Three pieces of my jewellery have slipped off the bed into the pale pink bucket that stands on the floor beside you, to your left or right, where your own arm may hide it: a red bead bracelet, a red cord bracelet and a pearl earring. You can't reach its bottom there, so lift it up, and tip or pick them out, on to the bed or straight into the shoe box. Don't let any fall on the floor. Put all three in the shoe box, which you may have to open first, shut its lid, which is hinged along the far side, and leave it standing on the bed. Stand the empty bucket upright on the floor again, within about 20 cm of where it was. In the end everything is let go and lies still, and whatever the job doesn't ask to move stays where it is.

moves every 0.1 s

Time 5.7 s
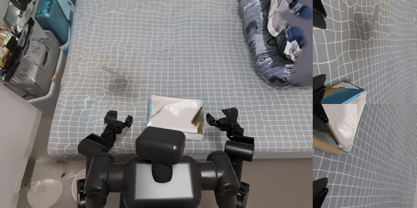C565 R598752356482556581597496525082e597741233 L457755352512558580599500485083e432744234

R500505496501497501492 L503507503499504499493
R501510493501494502492 L505513506498508498493
R505522482501489504475 L507523505496515499475
R506527475503485506478 L511528505495521499478e441471512
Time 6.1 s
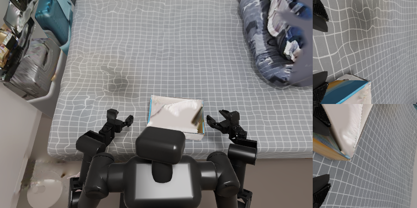C565 R597756352467551579592498539067e597738225 L461760355528560575595496468069e422739236

R510533466502486506466e505475462 L511528498495522501465e442467512
R509531464502486505476e510475470 L512525490496522502474
R509531462503485504466 L515520484497521503465
R506529462504485505476 L515518480498521504475
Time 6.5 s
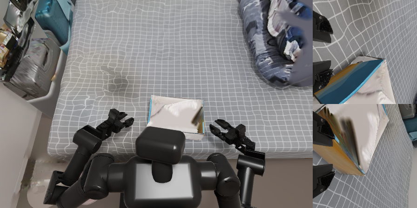C565 R599766338445543572580502560030e599730215 L467769351548564560580496440030e403726240

R505528461504486505470 L516515477499521505465
R504527461504486504480e511491497 L515514475499521505475
R501530456504483505484e515494504 L518512470500523505486
R499534448504480505494 L518513466501525506500
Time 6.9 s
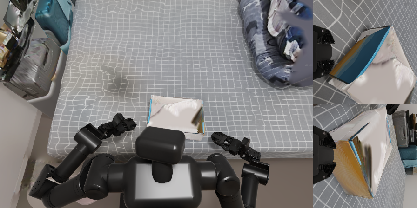C565 R599777320426534558562501578000e602728215 L475773340561567542556501417000e394716244

R491535456504481505500 L517512464501524505500
R483533466503482505500 L514510466501522505500
R481523484502489504500e511505516 L509507475500515504500
R485514497501496502500e511499508 L505504484500509502500
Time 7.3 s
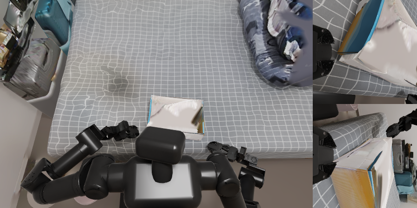C565 R593787309414527543545501589000e605732222 L480777329566571526533505406000e389708248

R491507498 L503501493501505501500
R496503498 L501501497
hold
hold
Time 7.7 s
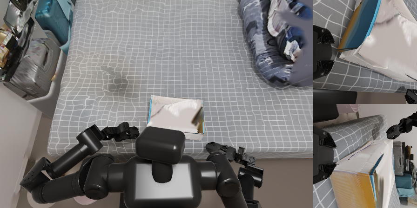C565 R591789308413527542544501590000e606731222 L481777327566571525530505405000e388708249

hold
L507505499
L514510498
L521512497
L523512498
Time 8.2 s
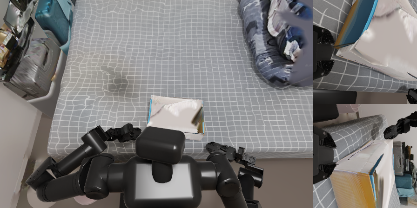C565 R591789308413527542544501590000e606731222 L485780327566571524529506405000e390712250

L521503497498499499500
L518494497496499500500
L514481498493499500500
L510473497491500500500
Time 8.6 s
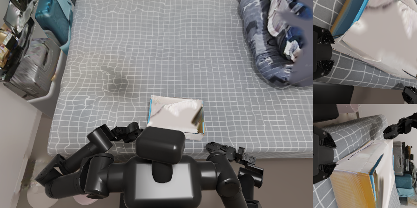C565 R591789308413527542544501590000e606731222 L493778324565574518531496405000e396720255

L507468500491499500500
L506467501491499500500
L507469503492499500500
L506472505493499500500
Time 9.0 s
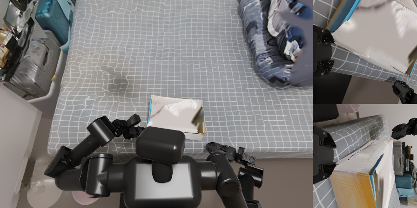C565 R591789308413527542544501590000e606731222 L494768323564576509532484407000e400725264

L506474505493500500500
L506476506494499500500e511499538
L505478507494499500500e498482539
L503479507494499500500
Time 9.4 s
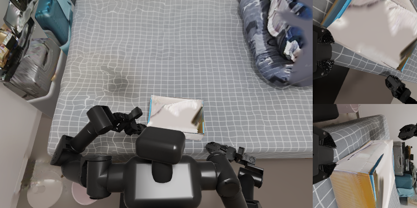C565 R591789308413527542544501590000e606731222 L497758323564576500533473410000e404724280

L501482507495499501500
L502484504495500501500e495477525
L500491503497500501500e496484514
L499498503
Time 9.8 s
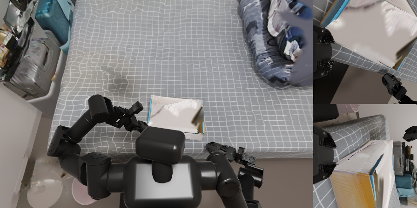C565 R591789308413527542544501590000e606731222 L498753325564577496533468411000e402717288

hold
hold
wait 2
L492505500503500497500
L485511499507500494500
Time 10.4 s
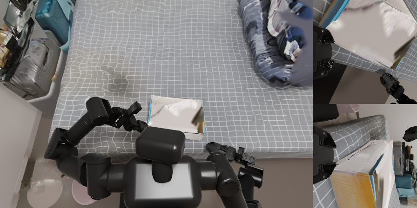C565 R591789308413527542544501590000e606731222 L496754326567574499532470410000e398714283

L479518497509500495500e459465447
L480520494509501495500e464457451
L481524494509501494500
L484526494508501494500
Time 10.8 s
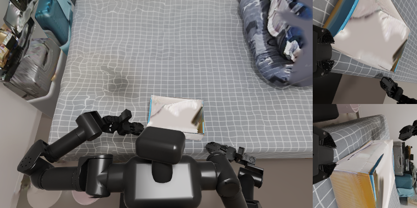C565 R591789308413527542544501590000e606731222 L490760326574566510529483406000e385700265

L486531495508500494500
L490533498509500492500
L493538499509500492500
L495539500509500491500
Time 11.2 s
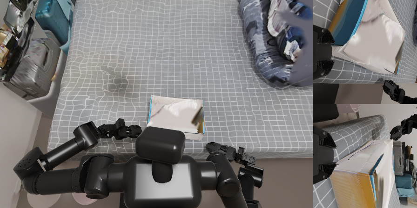C565 R591789308413527542544501590000e606731222 L486773328581555520527495404000e384697258

L498531500508500492500
L497524501506499495500
L499511501503500497500
L500504500e504508495
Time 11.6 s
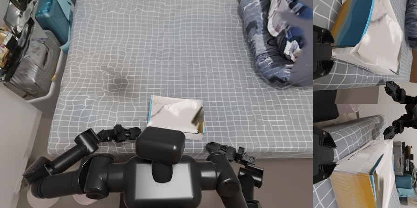C565 R591789308413527542544501590000e606731222 L485780328584548523526501404000e387706253

hold
hold
hold
hold
L507504499
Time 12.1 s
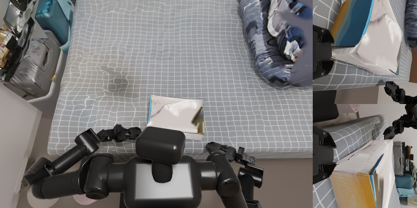C565 R591789308413527542544501590000e606731222 L485781328584548524526501404000e388708252

L514507498
L518505498
L519503499
L517494498497499500500
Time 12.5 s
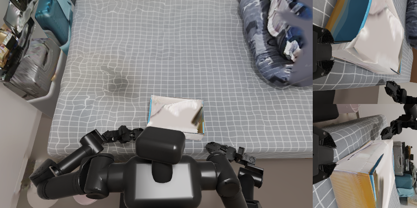C565 R591789308413527542544501590000e606731222 L492783327584549523527499404000e391713252

L515486496495499500500
L510477497493500500500
L506472497491500500500
L505468499491500501500
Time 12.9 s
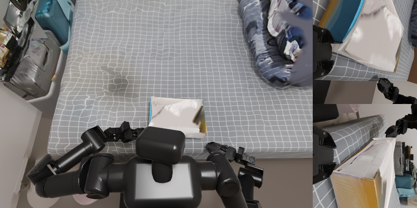C565 R591789308413527542544501590000e606731222 L496775325584552517528487405000e389710255

L505469499491499501500
L505468502491499501500
L505469503491500501500
L506468506491499500500
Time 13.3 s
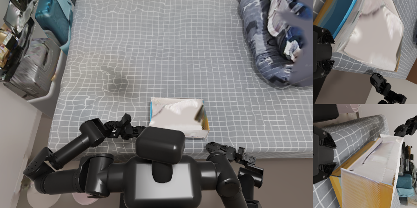C565 R591789308413527542544501590000e606731222 L497764324583555509529472409000e388708260

L506468507491499500500
L505473507494500500500
L505479507497499500500
L503489504
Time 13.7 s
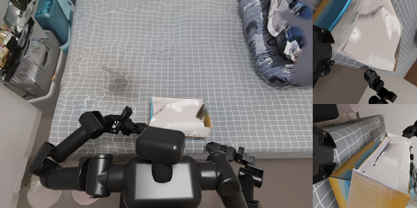C565 R591789308413527542544501590000e606731222 L499755325582556505530463412000e390710266

L502494503
L501498501e503505500
L501498501
hold
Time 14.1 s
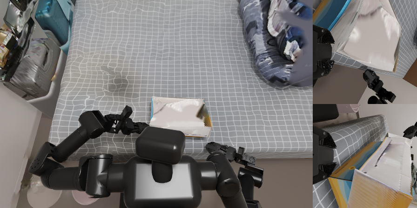C565 R591789308413527542544501590000e606731223 L499754326582556505531463412000e390711266

hold
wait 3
R502496504499498501500
R504492508498497501500
R494496517498495500500
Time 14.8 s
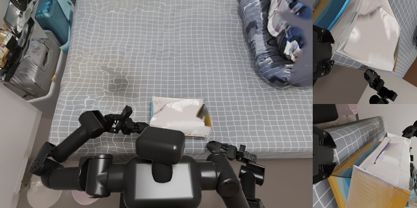C565 R592787310412527539541503591000e608731224 L499754326583556505530463412000e390711266

R481502522497494500500e515499516
R474506520498496500500e509500512
R472509513
R475501506500500502500
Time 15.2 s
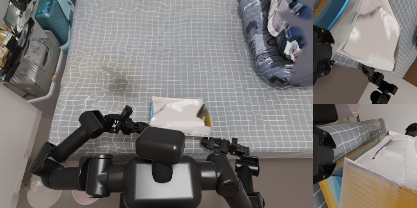C565 R583790317410528534537505593000e611731228 L499754326583556505530463412000e390711266

R480489503501502504500
R492477497500503506500 L489499499
R500469494499504507500 L479497497499500501500
R502462494497505508500 L460507493503505501500
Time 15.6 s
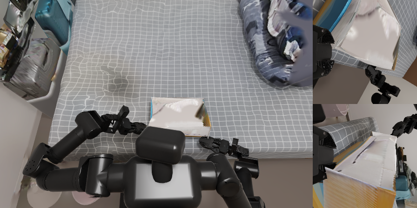C565 R580780316410520539541511590000e609728222 L494752325583555504528464411000e387705263

R500457496496506509500 L450514491507509499500
R499474498498504505500 L462518491503506501500
R498469501495505505500 L466527479506512503500e497491482
R497452504491508509500 L460535472512519503500e503512469
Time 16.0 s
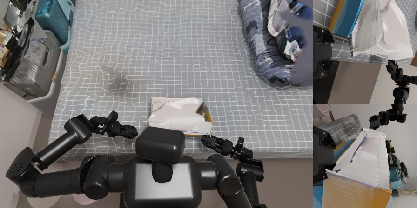C565 R580765317412513546548523585000e611721214 L478760319583556496511476403000e383692255

R499441508488507508500 L456542467513519506500
R501441511484506507500 L459541465513519507500
R503441517483503504500 L463539464513520509500
R503444521482501501500e529477513 L463540465512520510500
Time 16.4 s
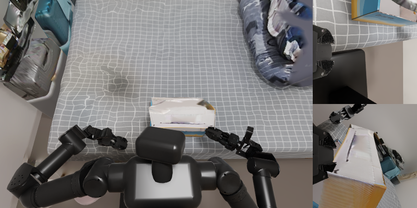C565 R581744322415515551551546573000e618709210 L464774306574565486487494401000e384696245

R503447528483499498500e537483531 L466539465512520510500
R504448532484498498500 L466541465511520511500
R506452538484496498500 L467541465510520512500
R508456542485496498500 L468541466510520512500
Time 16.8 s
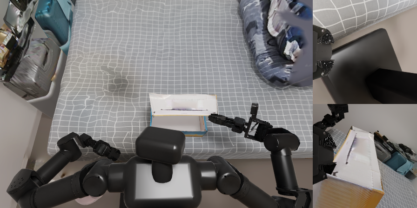C565 R581721336413529540549566557000e636697233 L448793290554581478453507412000e385695241

R509461548486496502500 L469541466510521512514
R509465551486496505500 L469542466510521513512
R509473554485497510500 L470542467509521513524
R508476555485498514500 L471541468508520513518
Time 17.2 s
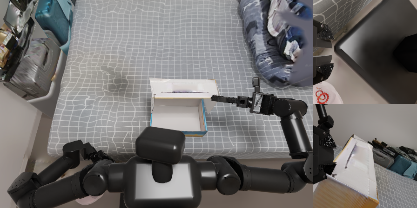C565 R581705357407525527535582546000e644678264 L435810278529593479427507432018e386695239

R509487553484501516500 L470541468508521513525
R510493550485504517500 L470541468508521513518
R509500545485506517500 L470541468508521513527
R505502543486507517500 L469541470509521513520
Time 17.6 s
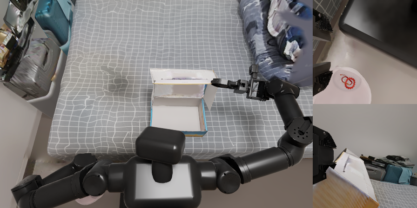C565 R582699377404505528512596526000e638668289 L422828266504599487409498459046e387697236

R505505540486507517500 L470545470508520512524
R506507539487508517500 L471548471507519512516
R527510513492506509500 L479550480505513509510
R548512486497502501500 L486551487503508505500
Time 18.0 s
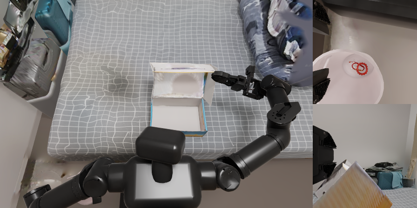C565 R589701386407492535496599512000e632670300 L411847256486599497403486481065e393707230

R552511470501504496500 L493538497501503501500
R542513461504506493500 L498524500
R535515452506506491500 L499511504
R526516451506505489500 L499503501
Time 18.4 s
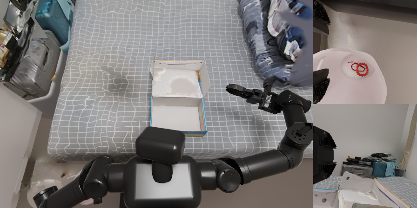C565 R606709372409501542508599515000e640672284 L410856255486599498403486482066e398715230

R524517454506503485500
R525519457505501482500
R525520468502497481500
R524521477499494480500
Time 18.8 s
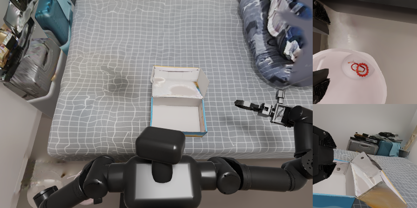C565 R619722353413527542538591519000e645678264 L410856255486599498403486482066e398715230

R521519490496491480500
R521520498493490482500
R519520506490489483500
R520521509489489483500
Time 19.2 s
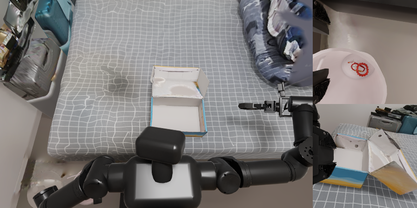C565 R627729352418551527556581518000e644673273 L410856255486599498403486482066e398715230

R517519510488490485500
R515516510488491486500
R512512507492494490500
R508506504495496494500
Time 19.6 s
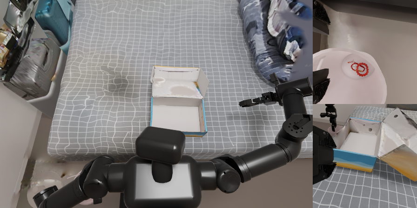C565 R633735357428569507569570516000e637668292 L410856255486599498403486482066e398715230

R506504500497499497500
hold
hold
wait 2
L500513500
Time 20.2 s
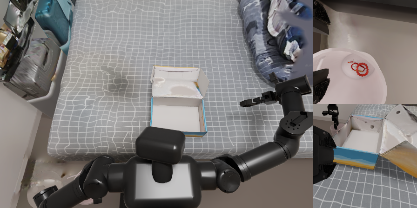C565 R634736357429571505570569515000e636667294 L409857255486599498403486482066e399716230

L500525500
L501533500
L500535502500501500500
L498534502
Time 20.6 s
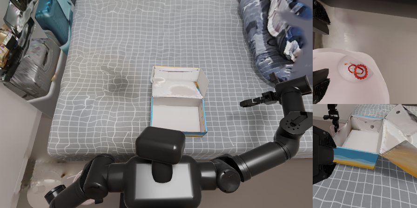C565 R634736357429571505570569515000e636667294 L408870255486599497402486483066e405726232

L498532502
L498523502
L500516502
L500508502501500500460
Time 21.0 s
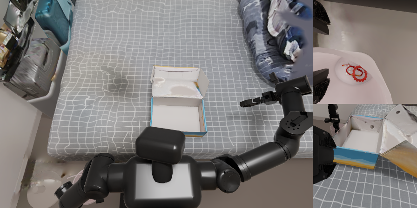C565 R634736357429571505570569515000e636667294 L407878255486599497402486483063e411732236

L502503501501500500460
L501501500500500500460
L502501500500500500460
L502500500500500500472
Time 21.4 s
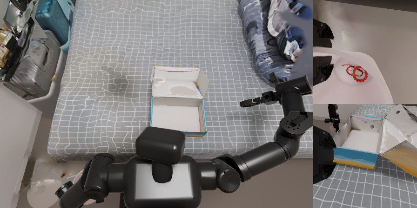C565 R634736357429571505570569515000e636667294 L407879255486599498403485483014e412733236

L502500500500500499485
L503500501500500499489
L503501501500500499489
L503501501500499499489
L503500501
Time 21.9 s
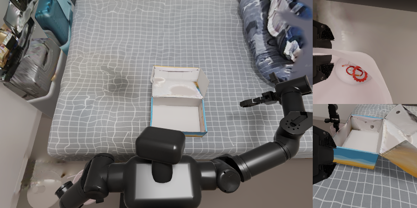C565 R634736357429571505570569515000e636667294 L407879255486599497403485483013e412733236

L503500500
L503501500
L503501500
L503500500
L503500500
L503501500
L503501500
L505492500500496499490
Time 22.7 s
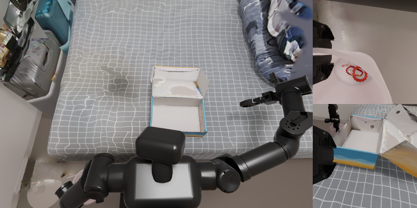C565 R634736357429571505570569515000e636667294 L407878255486599497403486481012e411732236

L507484500499492499490
L507465501499487498490
L499449503499483499490
L488437507499482502490
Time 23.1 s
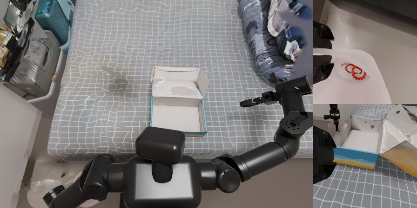C565 R634736357429571505570569515000e636667294 L410862256490599493409488461012e402721231

L487433510499482503490
L493431513498483502490
L497430515497483502490
L502431519497485501490
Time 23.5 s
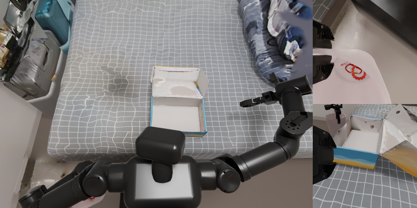C565 R634736357429571505570569515000e636667294 L408834263490599487423484439012e391702228

L506432520497487500490
L505432520498488500490
L500431520499489500490
L495430518500490500490
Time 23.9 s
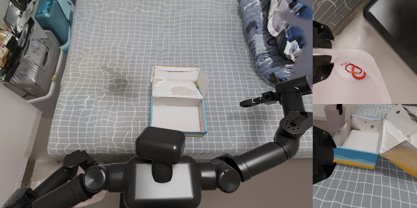C565 R634736357429571505570569515000e636667294 L410806270494598482434482427012e390688223

L493430518502492500490
L493430517504493499490
L495429516506493498490
L496428513508494496490
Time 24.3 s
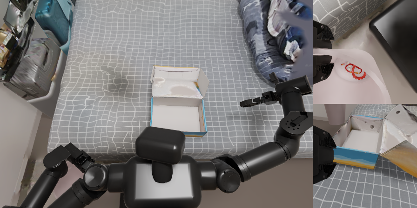C565 R634736357429571505570569515000e636667294 L410777276500599487442490419012e397681210

L496427511509494496490
L496427509510495495490
L497428507512497494490e526482473
L500430507516498492490e529483474
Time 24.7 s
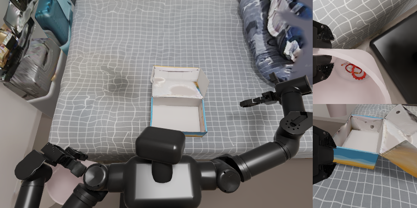C565 R634736357429571505570569515000e636667294 L411748280512599503446510416012e408676199

L502431507518498491490
L506438507519500489490
L509445507520502488490
L512454508521504486490
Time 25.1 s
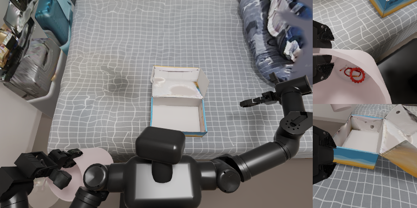C565 R634736357429571505570569515000e636667294 L415724283530591529449541425012e417675192

L514460507520505485490
L516466507519507484490
L518470508519509484490
L520475511518511484490
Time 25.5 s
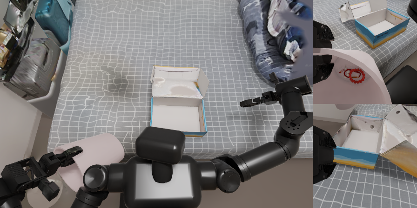C565 R634736357429571505570569515000e636667294 L422711285552571547453570446012e416681193

L523477513517512484490
L526479516516514485490
L528480519516516486490e478537526
L532481523515518487490e473540536
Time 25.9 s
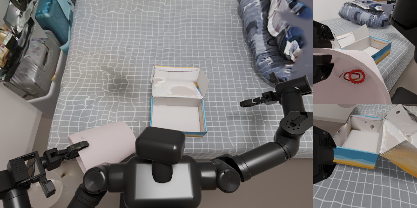C565 R634736357429571505570569515000e636667294 L432704292574549546460587472012e408692202

L536481526515520488490
L542481529512523490490
L545483532510524492490
L552486533507524494490e468518575
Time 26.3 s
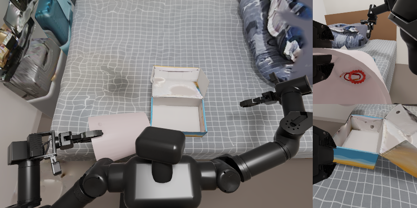C565 R634736357429571505570569515000e636667294 L447699303589535529465593495012e395702220

L556488534504523496490e472507582
L560490531502519498490
L560492529501514499490
L557495526501509500490
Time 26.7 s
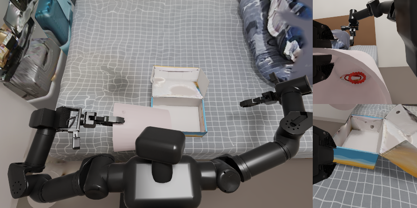C565 R634736357429571505570569515000e636667294 L473697319595532505468594507012e385698253

L554495523501505500490
L552495520501501500490
L545495517501499500490
L529496509
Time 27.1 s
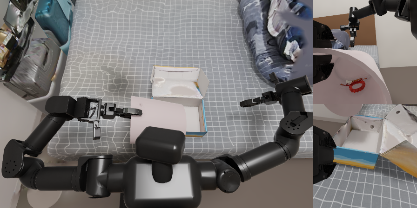C565 R634736357429571505570569515000e636667294 L491698328594534505465594507012e383687267

L536492512501499499490e514541529
L548486516501497497490
L541485511501499497490
L528488505501501498490
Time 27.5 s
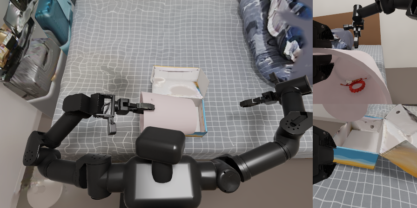C565 R634736357429571505570569515000e636667294 L506697334593535508465593506012e389701278

L514491502
L505492499
L501494499
L501495499
L501495499
L501495499
